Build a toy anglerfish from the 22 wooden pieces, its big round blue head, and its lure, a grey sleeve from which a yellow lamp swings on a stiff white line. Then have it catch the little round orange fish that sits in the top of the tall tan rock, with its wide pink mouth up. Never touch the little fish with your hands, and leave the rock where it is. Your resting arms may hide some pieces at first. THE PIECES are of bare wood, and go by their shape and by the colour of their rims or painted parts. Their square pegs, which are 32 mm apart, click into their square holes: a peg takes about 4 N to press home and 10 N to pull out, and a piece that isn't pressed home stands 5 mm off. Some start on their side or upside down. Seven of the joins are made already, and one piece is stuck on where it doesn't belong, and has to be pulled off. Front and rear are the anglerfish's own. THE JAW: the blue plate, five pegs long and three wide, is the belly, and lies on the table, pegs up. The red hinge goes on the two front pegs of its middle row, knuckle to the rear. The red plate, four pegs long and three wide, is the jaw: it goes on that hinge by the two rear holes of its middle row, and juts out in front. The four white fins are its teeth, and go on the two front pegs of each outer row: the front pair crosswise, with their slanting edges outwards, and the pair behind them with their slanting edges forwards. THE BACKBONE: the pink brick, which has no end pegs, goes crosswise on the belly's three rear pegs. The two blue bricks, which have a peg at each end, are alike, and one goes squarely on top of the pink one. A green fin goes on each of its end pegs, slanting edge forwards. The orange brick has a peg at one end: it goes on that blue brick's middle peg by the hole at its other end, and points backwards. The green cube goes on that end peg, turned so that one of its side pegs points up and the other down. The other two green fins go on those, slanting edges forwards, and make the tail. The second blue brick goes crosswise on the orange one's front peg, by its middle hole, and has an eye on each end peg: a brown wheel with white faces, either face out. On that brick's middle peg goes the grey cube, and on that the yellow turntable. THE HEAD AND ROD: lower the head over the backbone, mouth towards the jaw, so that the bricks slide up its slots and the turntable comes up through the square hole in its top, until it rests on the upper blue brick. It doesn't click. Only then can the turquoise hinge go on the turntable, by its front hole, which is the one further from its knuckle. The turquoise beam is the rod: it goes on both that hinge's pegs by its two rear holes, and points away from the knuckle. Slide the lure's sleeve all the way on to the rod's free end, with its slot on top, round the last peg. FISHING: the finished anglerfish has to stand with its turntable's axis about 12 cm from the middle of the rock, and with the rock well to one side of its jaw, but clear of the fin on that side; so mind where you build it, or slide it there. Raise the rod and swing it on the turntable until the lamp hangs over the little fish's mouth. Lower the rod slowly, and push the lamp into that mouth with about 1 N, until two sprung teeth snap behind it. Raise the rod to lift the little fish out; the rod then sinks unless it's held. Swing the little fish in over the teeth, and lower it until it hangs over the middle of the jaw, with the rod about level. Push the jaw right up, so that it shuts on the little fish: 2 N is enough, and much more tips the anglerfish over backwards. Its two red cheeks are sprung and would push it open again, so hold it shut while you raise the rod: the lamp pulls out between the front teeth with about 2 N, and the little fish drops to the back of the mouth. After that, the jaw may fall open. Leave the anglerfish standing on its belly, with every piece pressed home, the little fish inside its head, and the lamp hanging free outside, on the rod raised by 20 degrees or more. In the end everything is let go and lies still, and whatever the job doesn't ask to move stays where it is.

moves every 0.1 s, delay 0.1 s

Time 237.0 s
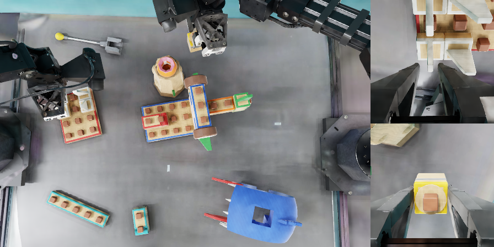C583 R505654322476597492472501596030 L419663287475597493528500404018

R499452486502502501490 L513486490501501494537
R500453486 L514489487502501493524
R500457479501501501490 L515494483502501493505
R501461474501502502490 L514499478502501493500
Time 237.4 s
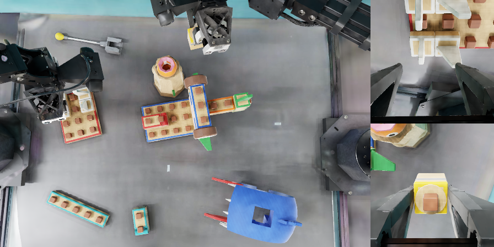C583 R505639317476597493475500597030 L423657285481598495528501404054

R501464471 L512502476501501494500
R502475465 L512503476501502494500
R504485460500501500490 L511505476501501494500
R504492458 L511505477501501494500
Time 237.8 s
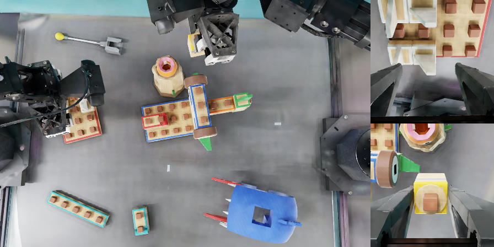C583 R505628307474597495477499597030 L427658278488599497528501404054

R504493457500502500490 L510508480501501494500
R504495457 L508511483501501495500
R504495459501502501490 L507512485501501495500
R503498473 L505509489500501497500
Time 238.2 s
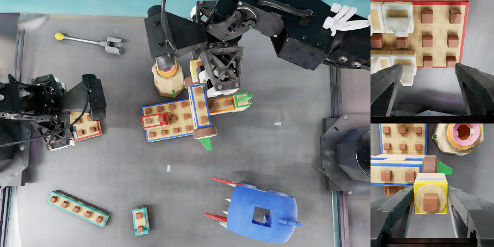C583 R506626294475597495479500598030 L429660273494600499529501404054

R503497478 L503509493500501497500
R504498481 L502511496
R504497479 L502512496500501498500
R502497479500501500490 L501511496
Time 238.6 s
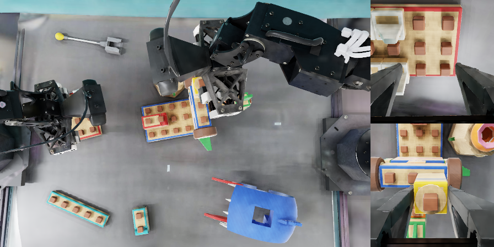C583 R507624284474596496480499598030 L431663271499600500529501404054

R502498486 L501508497500501499500
R502503492 L500508497
R502508497 L501508497
R502510498 L501508497
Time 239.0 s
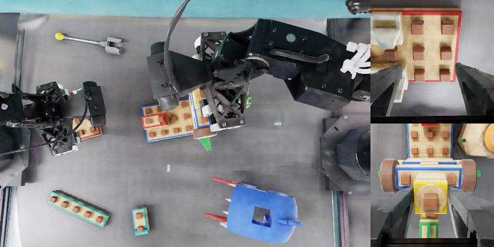C583 R508624280474596496481499598030 L431665270500600501529501404054

R501510497 L500507497
R501509497 L500507496
R501510497 L500507497
R501507497 L500506497
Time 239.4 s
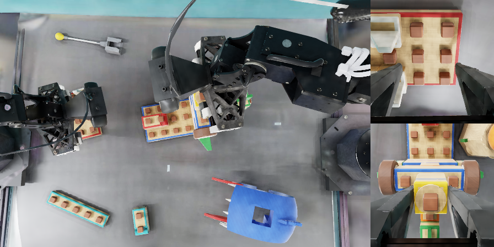C583 R508627280474596496481499598030 L431667270501600501529501404054

R501505498 L500505497
R501503498 L500504497
R502503498 L500503497
R502503498 L500503497
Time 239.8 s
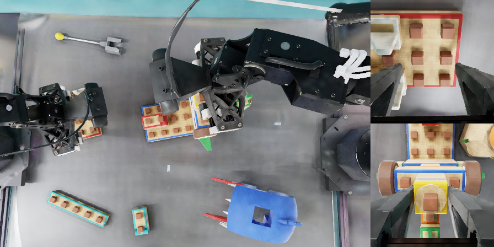C583 R508628279474596496481499598030 L431667270501600501529500404054

R501502498 L500503497
L500503498
hold
hold
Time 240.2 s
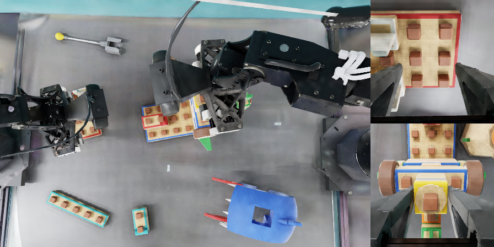C583 R508629279474597496481499598030 L431668270500600500528500404054

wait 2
R501502500
R501504501
R501504501
R500504501
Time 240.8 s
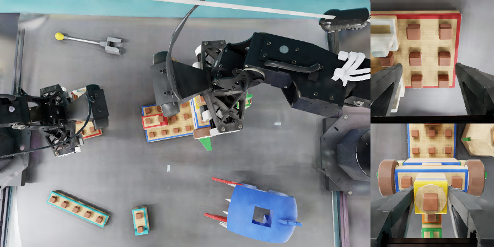C583 R508629279474597496481499598030 L431668270500600500528500404054

R500503501
hold
hold
hold
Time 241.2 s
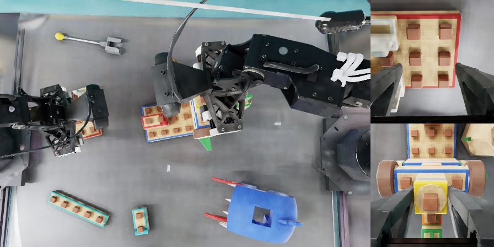C583 R508630279474596496481499598030 L431668270500600500528500404054

hold
R500501501
R500503501
R500503501
R500503501
R500503501
R499503501
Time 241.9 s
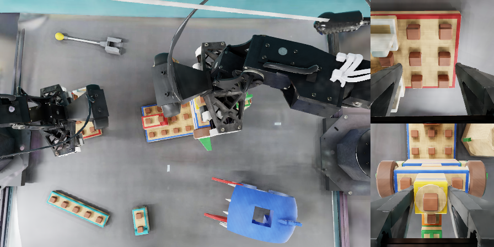C583 R508631279474596496481499598030 L431668270500600500528500404054

R500504501
R500505501
R500505501
R500506501
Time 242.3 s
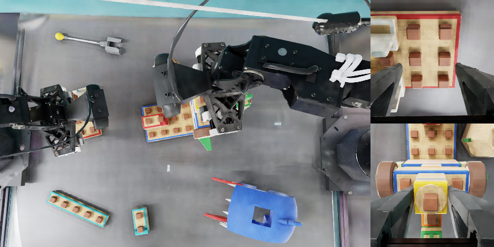C583 R508631279473596496481499598030 L431668270500600500528500404054

R500505501
R500504501
R500503501
R500503501
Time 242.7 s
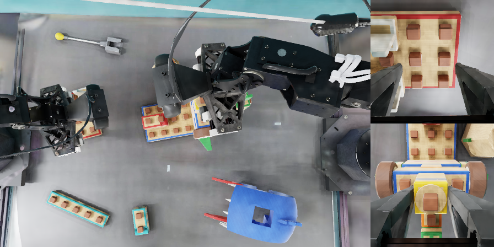C583 R508632279473596496481499598030 L431668270500600500528500404054

R500503501
R500503501
R500503501
R500502501
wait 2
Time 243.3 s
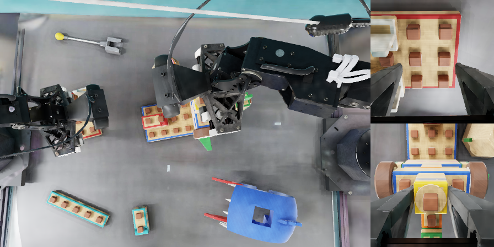C583 R508632279474596496481499598030 L431668270500600500528500404054

hold
R502504500500500499490
R503508500500500498490
R504513499499500496490
R507518499499500495490
R506516499499500496490
R506514499499500496490
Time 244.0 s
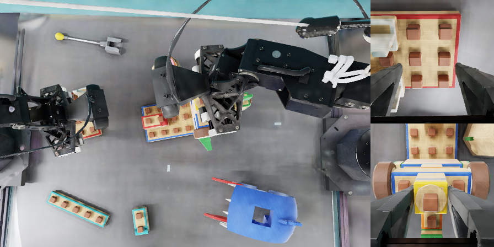C583 R508634279475597496481499598030 L431668270500600500528500404054

R506516498499500495490
R507515499499500495490
R506515499499500495490
R502506500500500498490
R498498501500500502490
R498499501
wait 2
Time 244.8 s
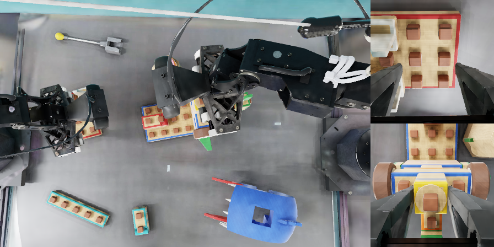C583 R508634279474596496481499598030 L431668270500600500528500404054

hold
R500500500500501500518 L499501499
R500500500500501500518 L498503499
R500500500500500500515 L499505499
R500500500 L500505499
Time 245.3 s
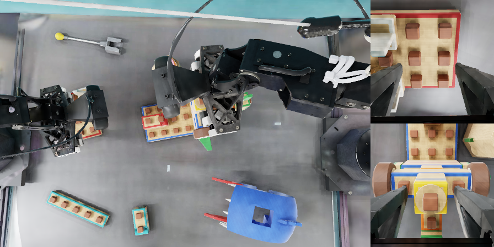C583 R508634279474596496481499598046 L431669270500600500528500404054

L500506499
L499507500
L500507500
L500508500
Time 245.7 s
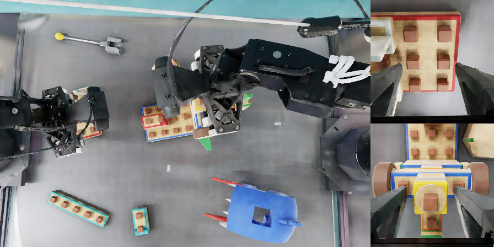C583 R508634279474596496481499598046 L431670269500600500528500404054

L501507501
L501506500
L501505501
L500505501
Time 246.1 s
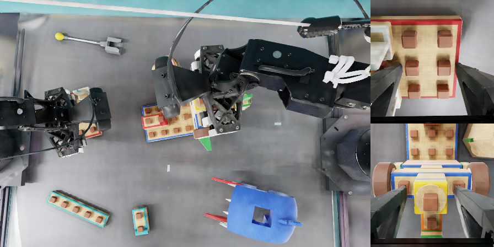C583 R508634279474596496481499598046 L431673269500600500528500404054

L499504500
L499502500
hold
hold
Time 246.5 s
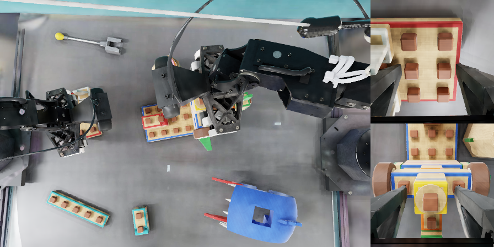C583 R508634279474596496481499598046 L431674269500600500528500404054

L499501500500500500460
L499501500500500500460
L500500500500500500460
L499500501500500500460
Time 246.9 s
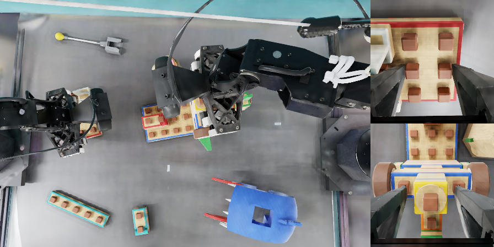C583 R508634279474596496481499598046 L431674269500600500528500404045

L499500501500500500460
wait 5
R503492501 L500489500
R505484501 L500478500
R508472499500501501500 L507471501500491500490
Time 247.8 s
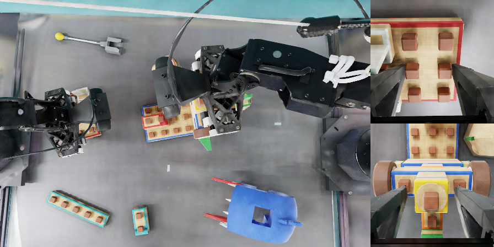C583 R509634279475597495481500598046 L430673269499600500528500404045

R509461498501502504500 L516468502500483498490
R514463488501504506479 L522472502500480498490
R520469478501506506479 L525476502500481498490
R518480477501504505489 L523482502501486498490
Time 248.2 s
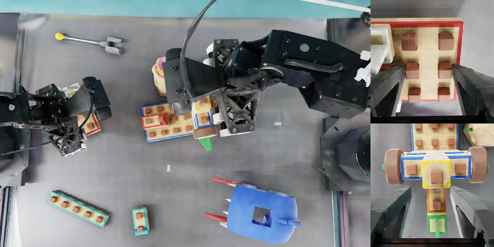C583 R513625277473596496485500599032 L433664270498600500546500411045

R518487470501502505500 L524486502501487498490
R520491467501503505500 L527487502501485498490
R518493470501503504500 L524489501500487498490
R519495469501503504500 L525489502500487499490
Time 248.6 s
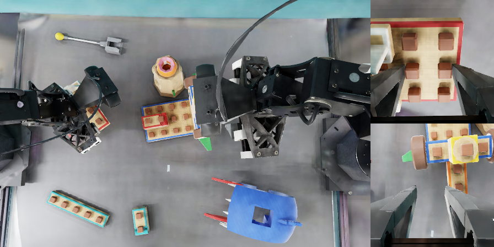C583 R520621270469595498491499600026 L439661270499600500561501421045

R521496468500504505500 L527489502500485499490
R519496471500503505500 L526490501500486498490
R519498470500502504500 L526490501501486498490
R521500468501503504500 L528490501501485498490
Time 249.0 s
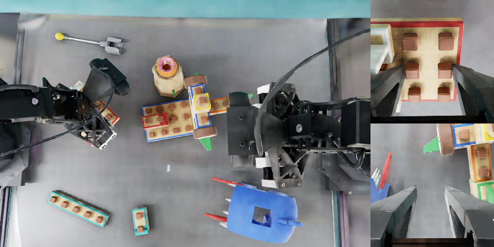C583 R527620260464593500496499600026 L446659271499600499574501433045

R518499471501503504500 L525490502501487499490
R519499470501502504500 L526490502500487498490
R521500469501503504500 L528490502500485498490
R518500472501502504500 L526490502501486498490
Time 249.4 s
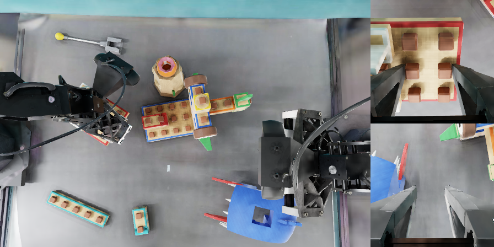C583 R536619249460592503503498600026 L454657271498600499587501450045

R519501470501502504500 L526490501501486498490
R520502470501504504500 L528489501501485498490
R518502472501502503500 L525490501501487498490
R519503471502501503500 L525489502501486498490
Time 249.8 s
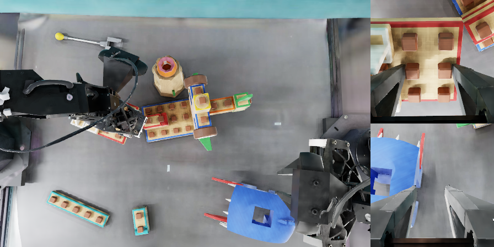C583 R543620239456590505509499600026 L461656272498600499595501468045

R521504471502503504500 L527488502501485498490
R519505473502502503500 L525488502501487498490
R519508472502502503500 L526488501500487498490
R518510474502503504500 L527487501501485498490
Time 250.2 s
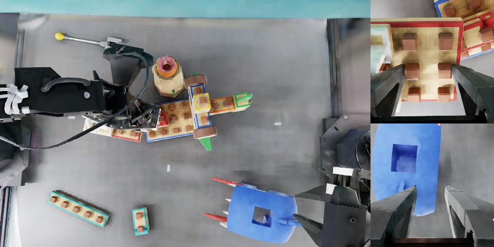C583 R551621229453588507515500599026 L468655273498600500599502485045

R517510475502502504500 L525487501501486498490
R511513480503501503500 L524489501501487498490
R506516485503502502500 L522492501501488498490
R503515487503501502500 L520494501501489498490
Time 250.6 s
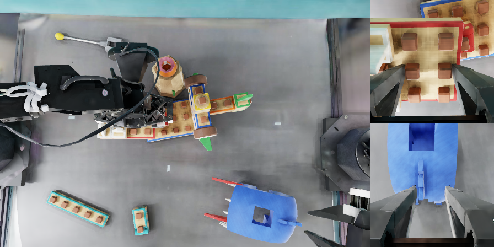C583 R556623222450586509519501598026 L474653273498600499600502502045

R502512490503500502500 L516493501501491498490
R499510494503500502500 L512496501501494497490
R496509497 L509498500501496497490
R495508498 L508499500501497498490
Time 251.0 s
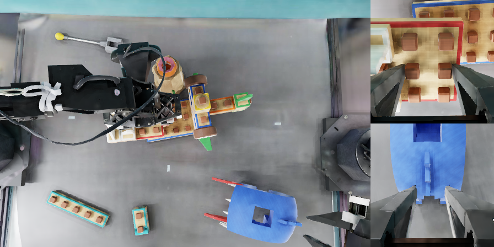C583 R558628219449585511522500598026 L478655273498600499599502514045

R495507498 L506501499501497498490
R495508500 L506501499501497498490
R495508500 L506501500501497498490
R495506501 L504500500
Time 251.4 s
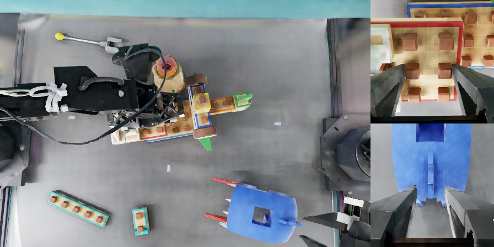C583 R557630219449585511521500598026 L479657273499600499598501518045

R496503501 L503498499
R497502501 L502496499
R497502501 L502495499
R497502501 L502495499
R497502501 L502495499
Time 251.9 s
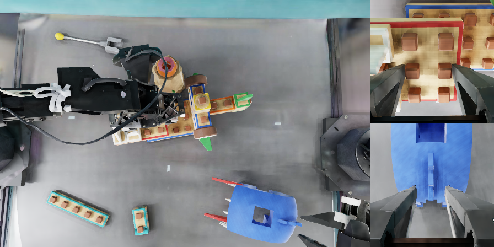C583 R556631219449585511521500598026 L480658273499600500598501520045

R498501500 L502495500
L502495500
L502495500
L502495501
